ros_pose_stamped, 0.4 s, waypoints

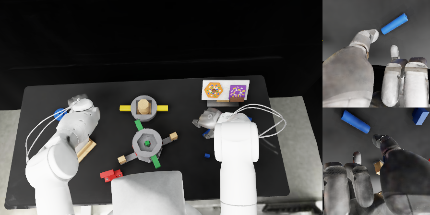R 474 -245 50, 3 4 -100, -90 -44 -4, 35, tips -58 -69 199, -52 -113 198, -30 -76 98, -10 -80 91, 9 -86 81. L 630 259 45, 0 -1 -100, 74 67 0, 35, tips -48 74 194, -46 118 194, -25 80 97, -5 82 92, 13 87 82. Camera 69 -34 1240, 41 -3 -91, -10 -99 -2
right_pose: {position: {x: 0.4735, y: -0.2449, z: 0.0501}, orientation: {x: -0.850, y: 0.527, z: -0.002, w: 0.022}}
right_gripper: {position: 0.0351}
right_thumb: {thumb_x: -0.0576, thumb_y: -0.0688, thumb_z: 0.1990}
right_index: {index_x: -0.0525, index_y: -0.1127, index_z: 0.1978}
right_middle: {middle_x: -0.0300, middle_y: -0.0759, middle_z: 0.0980}
right_ring: {ring_x: -0.0098, ring_y: -0.0799, ring_z: 0.0915}
right_little: {little_x: 0.0091, little_y: -0.0860, little_z: 0.0811}
left_pose: {position: {x: 0.6303, y: 0.2595, z: 0.0450}, orientation: {x: 0.407, y: 0.913, z: -0.003, w: 0.002}}
left_gripper: {position: 0.0353}
left_thumb: {thumb_x: -0.0476, thumb_y: 0.0738, thumb_z: 0.1939}
left_index: {index_x: -0.0464, index_y: 0.1177, index_z: 0.1943}
left_middle: {middle_x: -0.0248, middle_y: 0.0799, middle_z: 0.0965}
left_ring: {ring_x: -0.0050, ring_y: 0.0820, ring_z: 0.0917}
left_little: {little_x: 0.0134, little_y: 0.0872, little_z: 0.0817}

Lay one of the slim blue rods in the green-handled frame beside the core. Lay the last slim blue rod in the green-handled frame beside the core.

right_pose: {position: {x: 0.4648, y: -0.2590, z: 0.0451}, orientation: {x: -0.861, y: 0.508, z: -0.001, w: 0.000}}
right_gripper: {position: 0.0381}
right_thumb: {thumb_x: -0.0572, thumb_y: -0.0698, thumb_z: 0.1988}
right_index: {index_x: -0.0521, index_y: -0.1118, index_z: 0.1975}
right_middle: {middle_x: -0.0300, middle_y: -0.0758, middle_z: 0.0981}
left_pose: {position: {x: 0.6303, y: 0.2600, z: 0.0452}, orientation: {x: 0.407, y: 0.914, z: -0.003, w: 0.002}}
left_gripper: {position: 0.0376}
left_thumb: {thumb_x: -0.0472, thumb_y: 0.0749, thumb_z: 0.1935}
left_index: {index_x: -0.0461, index_y: 0.1168, index_z: 0.1940}
